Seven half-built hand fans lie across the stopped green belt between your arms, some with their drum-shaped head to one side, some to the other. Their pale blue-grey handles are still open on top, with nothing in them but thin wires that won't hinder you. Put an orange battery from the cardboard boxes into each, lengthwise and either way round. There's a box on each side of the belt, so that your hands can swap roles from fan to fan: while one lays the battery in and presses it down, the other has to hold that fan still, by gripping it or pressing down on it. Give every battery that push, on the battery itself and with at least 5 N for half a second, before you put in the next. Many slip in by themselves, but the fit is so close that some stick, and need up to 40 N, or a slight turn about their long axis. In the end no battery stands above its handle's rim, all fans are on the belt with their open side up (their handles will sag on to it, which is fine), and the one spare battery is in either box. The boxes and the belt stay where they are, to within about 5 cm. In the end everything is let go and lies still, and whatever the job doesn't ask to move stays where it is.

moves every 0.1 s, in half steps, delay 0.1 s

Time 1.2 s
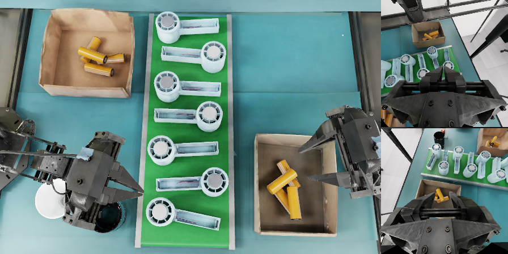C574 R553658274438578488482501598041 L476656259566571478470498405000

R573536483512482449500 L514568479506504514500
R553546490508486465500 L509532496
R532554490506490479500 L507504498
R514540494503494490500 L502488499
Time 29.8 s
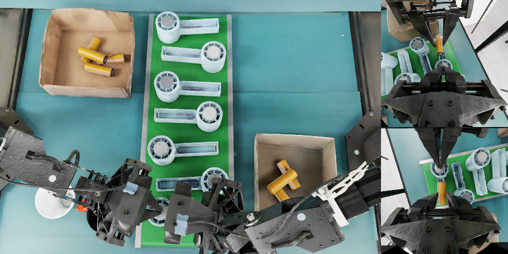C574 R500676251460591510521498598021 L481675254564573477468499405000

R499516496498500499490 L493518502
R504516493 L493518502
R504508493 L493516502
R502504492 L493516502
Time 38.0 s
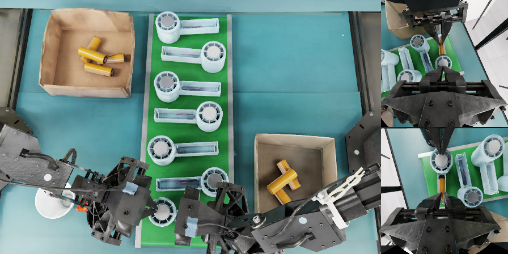C574 R504681250460591508518499598000 L476671256558579480468499405000

R513404504501468519500 L433438627502468515500
R517404515499468518500 L422466644503462518500
R525428551498476520500 L417486649503458519500
R530450585496484522500 L415492649503454519500
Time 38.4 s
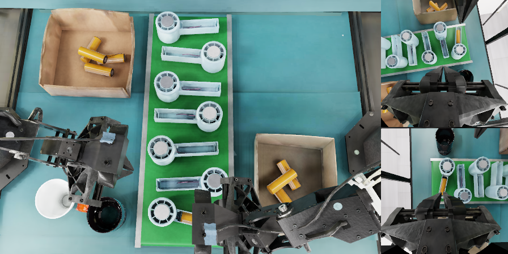C574 R507666251449586499497499600000 L464663280552585493489499401000

R532470607496488522500 L413494648500448521500
R534476607496490522500 L413494648498444520500
R529502581495492517500 L413494648496440513500
R522526556494494513500 L413496646498436506500
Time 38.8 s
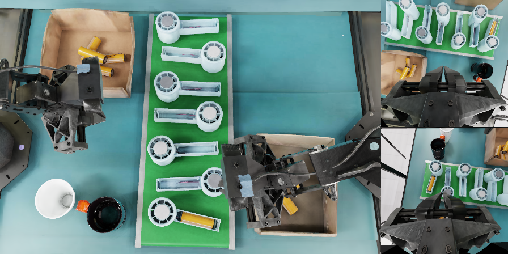C574 R513661268439579493488499599000 L449662306542590509522499403000

R513542520496496507500 L415494647499432502500
R506540502497498503500 L416496645498432501500
R502528494 L427512627498440499500
R501520496 L436530609498448499500
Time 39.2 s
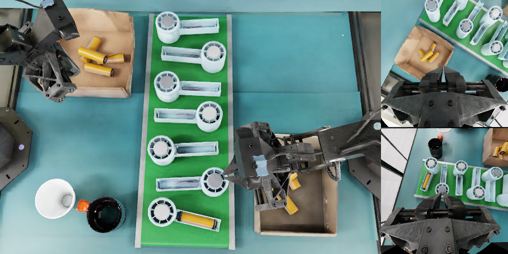C574 R514666270436576490486501599000 L434661331535590524560498420000

R501516496 L464542563499472502500
R501516496 L484544529501490502500
R501516496 L496530507
R501514498 L499516502
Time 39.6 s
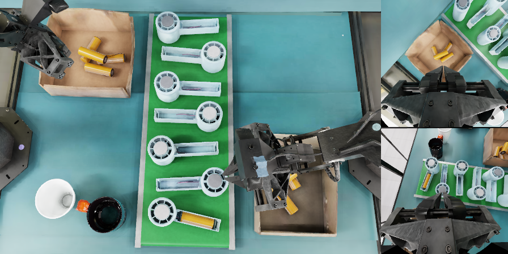C574 R514666270436576490486501599000 L430667339532590529569499427000

R502514499 L499508502
R501514498 L500506500
R501514498 L499506502
R501514498 L500506500
R501514498 L499506502
R501514498 L502504501
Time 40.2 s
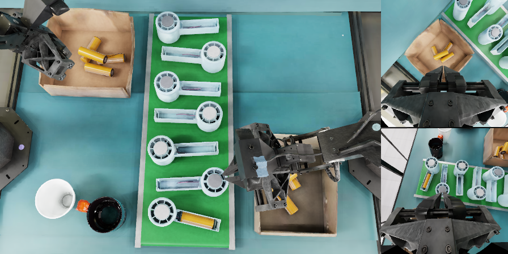C574 R514667270436576490486501599000 L430668339532590529569499427000

R501510498 L502504501
R501504498 L502504501
L499504502
L499504502
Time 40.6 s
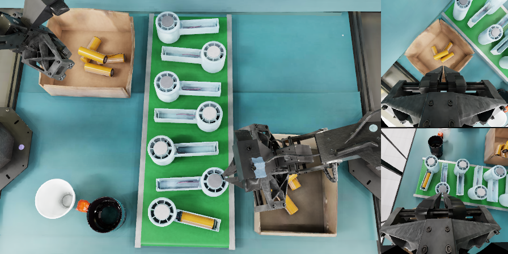C574 R515667270437577490486501599000 L429668339532590529568499427000

hold
hold
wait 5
L503502505500508500538
L506504508500518500538
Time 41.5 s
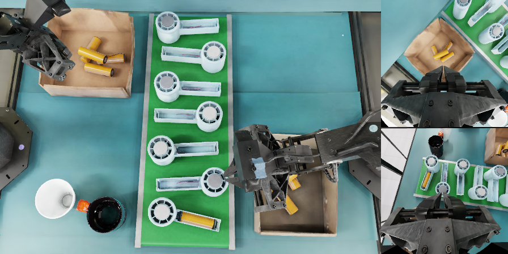C574 R515667270437577490486501599000 L430669339532591527565500424019

L509508513498530499529
L512510518498538499509
L515508521499540498500
L515506519499540498500
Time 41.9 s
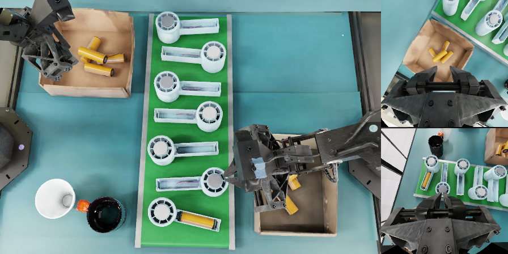C574 R515667270437577490486501599000 L431671341536591519546501411038

L516506517497540497500
L516506517497540497500
L515506519497540497500
L516506517499540498500
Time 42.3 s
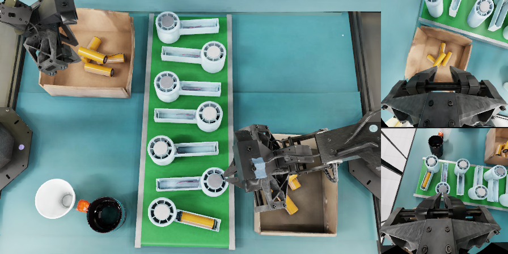C574 R515667270437577490486501599000 L433674344540592508520500402038

L514508516499542498500
L514508516497542497500
L512508516497542497500
L513510514499540498500
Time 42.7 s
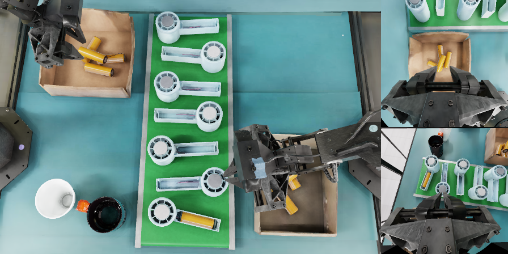C574 R515668270437577490486501599000 L435677346540592496492499400038

L514510510499540496500
L514510508497542495500
L514522508497532495500
L513534506497520495500
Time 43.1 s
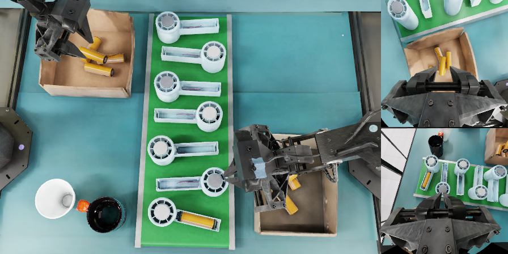C574 R515668270437577490486501599000 L436681348539591485467499406038

L511538505499508496500
L507536504
L499530502500500500500
L493526496499502502500
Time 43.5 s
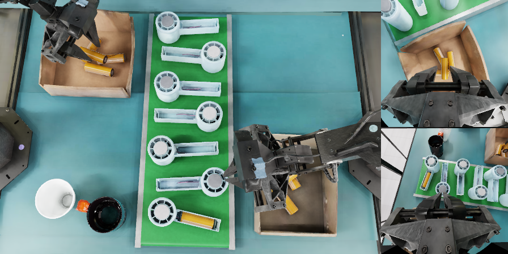C574 R515668270437577490486501599000 L438688349539591484462500407038

L493514494
L496506493
L498500493
L498498493
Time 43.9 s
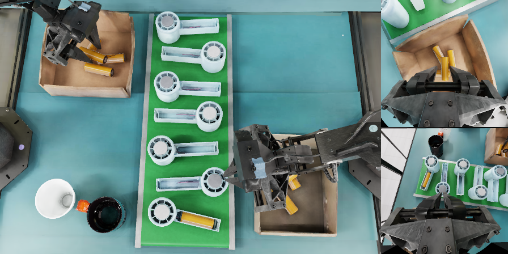C574 R515668270437577490486501599000 L437690350538591484461500408038

L498498493
L498496493
L498498493
L499496496
L499496496
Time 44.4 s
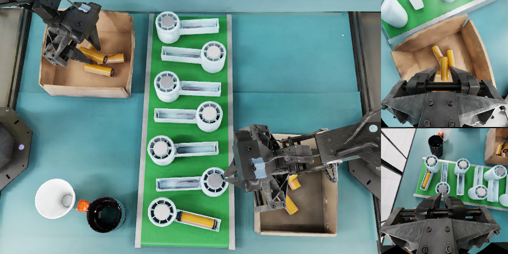C574 R515668270437577490486501599000 L437690349538591483461499408038

L501496498
L501496498
L501496498
L501496498
L501496498
L501496498
L501496498
L500496500
hold
L499496502
L500496500
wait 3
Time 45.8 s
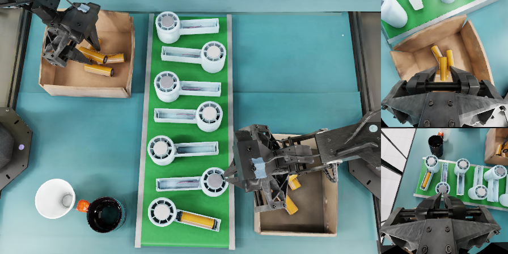C574 R515668270437577490486501599000 L437690348538591483461499408038

hold
L501498502500500500462
L500500500500498500462
L499498502500498500476
L501500502500500500481
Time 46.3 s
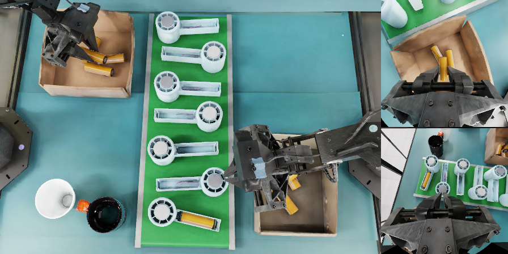C574 R515668270437577490486501599000 L437690348538591483461499408020

L501500502500500500481
L501500502500500500481
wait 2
L501470502
L501440502
L507390498502488499490
L515356492502476499490
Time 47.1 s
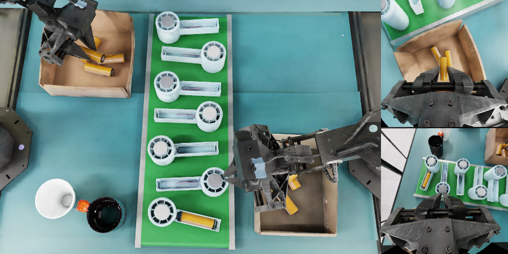C574 R515668270437577490486501599000 L436678347539591484467497406020

L539372449504476499490
L564404406504484499490
R492504500 L586450372504494499490
R484508498 L587482358502496499490
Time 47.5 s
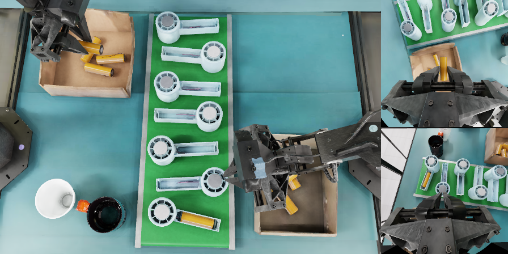C574 R515668270437577490486501599000 L445663334540591489479498402020

R472510494 L585498358502496499490
R464508496 L585500360502494499490
R468512495 L585502358502492499490
R476516495 L585502358502490499490
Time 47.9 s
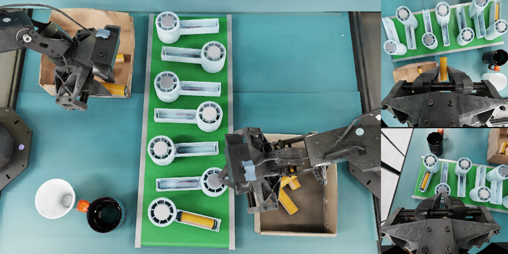C574 R511672269438578490486501599000 L459663309540591491485497401020

R484516500 L590500355505490497490
R490512499 L597496355505488495490
R496514499 L598494351505484495490
R498516501 L596496348505482495490
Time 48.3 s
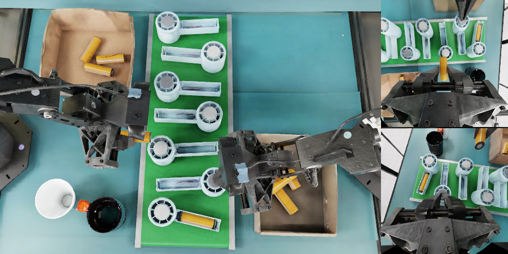C574 R509675269437577490486501599000 L472664284540592496498497400020

R502516501 L577516382505490495490
R504518501 L556534418505500495490
R508518502 L538538469504500495490
R508518500 L528534497501498496490
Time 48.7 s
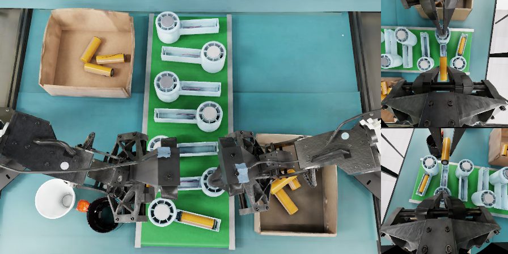C574 R508675269435575490486501599000 L481669268540592500503499400020

R508516502 L520516503
R510518501500500494500 L513510506
R510518503500500494500 L510504503
R510518503500500494500 L508504502
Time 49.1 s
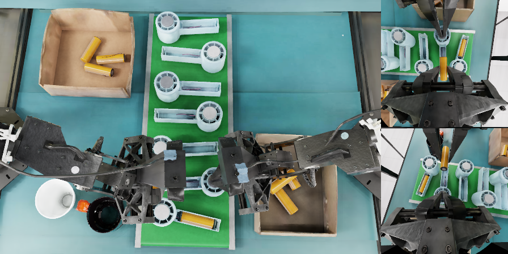C574 R508675269435575490485501599000 L483671268541591500504499400020

R510516503 L508502500
R510518503502500494500 L508502500
R510516503502500494500 L508504500
R510516503502500494500 L508502500
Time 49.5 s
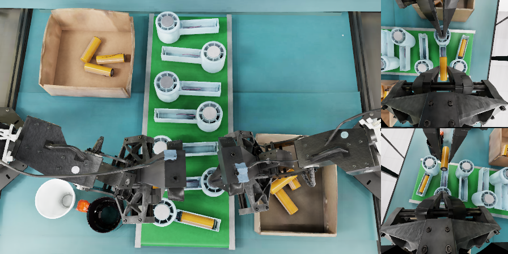C574 R508675269435575490485501599000 L483671268541591500504499400020

R510516503500502494500 L508502500
R510518503500502494500 L508502500
R510518503502500494500 L508502500
R510516503 L508502500
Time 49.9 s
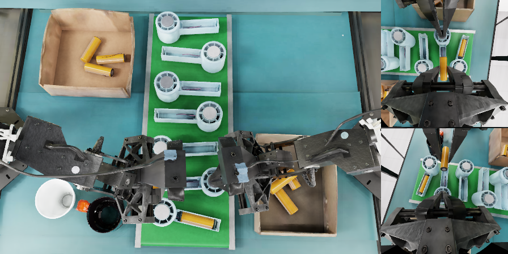C574 R508675269435575490485501599000 L483671268541591500504499400020

R510516503 L508502500
R510518501500500494500 L506500500
R510518501500500494500 L506498500
R510516503500500494500 L504498499
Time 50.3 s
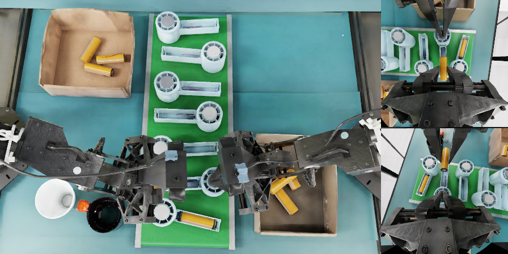C574 R508675269435575490485501599000 L483671268541591501504499400020

R510516503 L504498499
R510516503 L504496499
R510516503 L504496499
R510518503502502494500 L504498499
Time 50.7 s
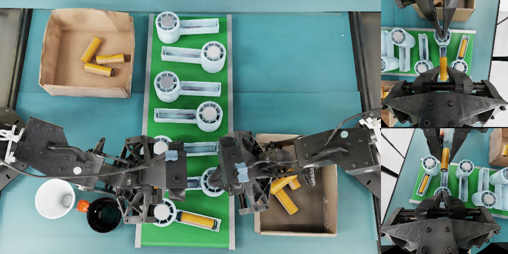C574 R508675269435575489485501599000 L483672268541591501504499400020

R510518503502502494500 L504496499
R510516501502500494500 L504496499
R510516503502498494500 L504496499
R510516501 L504496499
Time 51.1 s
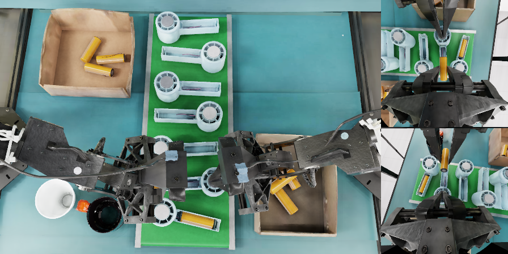C574 R508675269435575490485501599000 L483671268541591501503499400020

R510516501500500494500
R510518503500502494500
R510516503502500494500
R510516503502500494500
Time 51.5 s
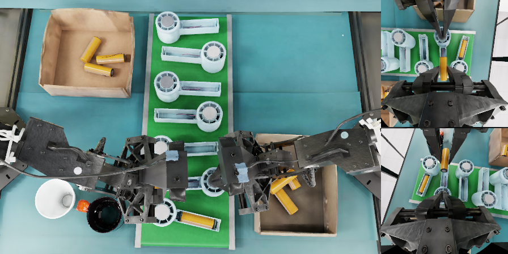C574 R508675269435575490485501599000 L483671268541591501503499400020

R510516503502500494500
R510518501500500494500
R510516501500500494500
R510516503500502494500
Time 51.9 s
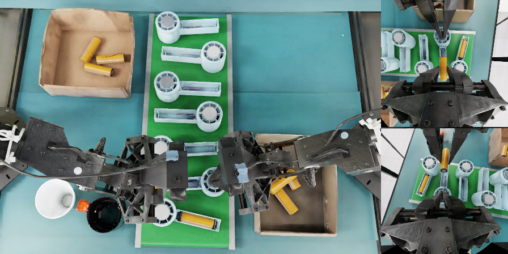C574 R508675269435575490485501599000 L484671268541591501503499400020

R510516501500500494500
R510518501502500494500
R510516501502500494500 L510502501
R510516501502500494500 L522504502
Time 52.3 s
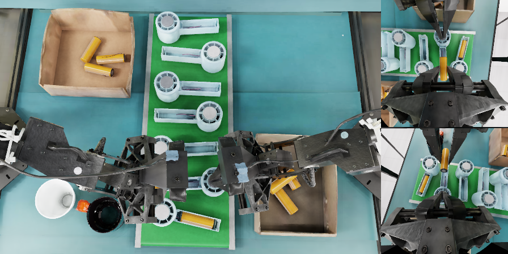C574 R508675269435575490486501599000 L484671268542591501503499400020

R510516501 L536508506
R510516503 L543514508
R510516503500500494500 L534522505
R510518503500500494500 L520530503500502500490
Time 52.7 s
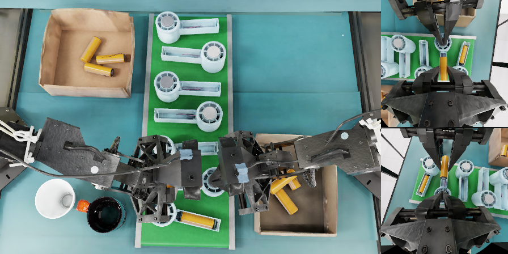C574 R508675269435575490485501599000 L490673269542591501504499400020

R510516503500500494500 L508530502
R510516503500500494500 L500528500
R510516501502500494500 L496524501
R510516503 L491524504
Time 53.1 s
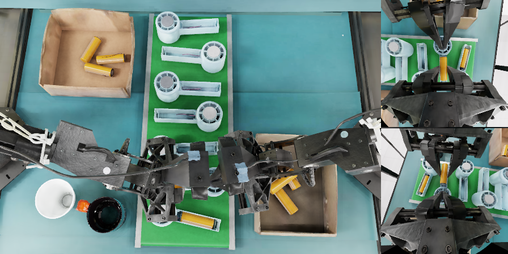C574 R508675269435575489485501599000 L492677269543590500503498400020

R510516501502500494500 L491518504
R510516501500500494500 L491514504
R510516503500500494500 L491510504
R510516501502500494500 L491510504
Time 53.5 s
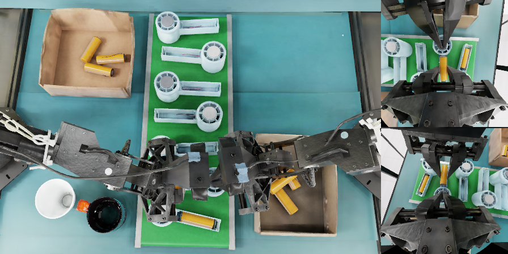C574 R508675269435575489485501599000 L492678269543590500503498400020

R510516501502500494500 L491508504
R510516503502500494500 L491510504
R510516501 L491508504
R510516501500500494500 L491508504
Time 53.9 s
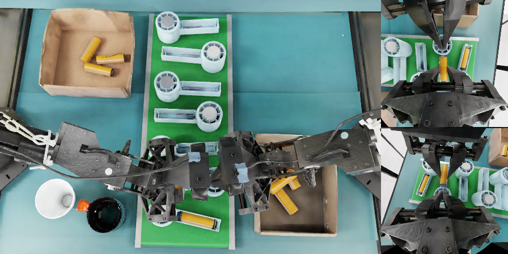C574 R508675269435575490485501599000 L492678269543590500503498400020

R510516501500500494500 L491508504
R510516503502500494500 L491508504
R510516501502500494500 L491508504
R510516501500500494500 L491508504
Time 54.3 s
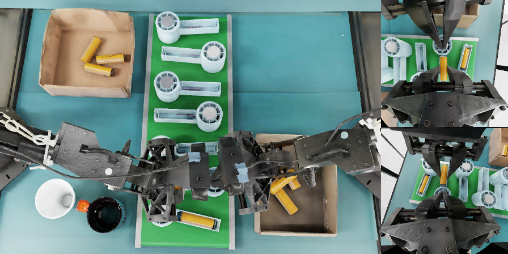C574 R508675269435575490485501599000 L492679269542591500503499400020

R510516501500500494500 L493506504
R510516501500500494500 L497500503
R510516503502500494500
R510516503502500494500
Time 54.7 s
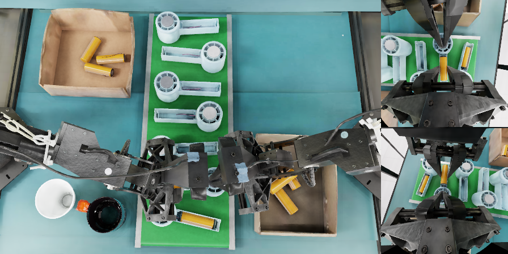C574 R508675269435575489485501599000 L492679269542591500503499400020

R510516503502500494500
R510516503502500494500
R510516503500500494500
R510516503500500494500
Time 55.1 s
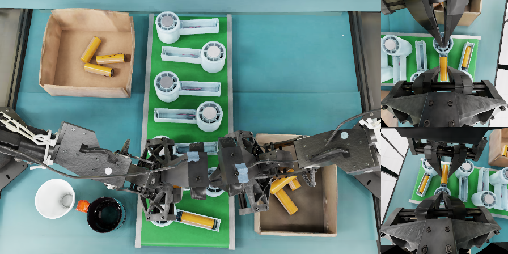C574 R508675269435575490485501599000 L491679269542591500503499400020

R510516501500502494500
R510516503500502494500
R510516503502500494500
R510516501502500494500
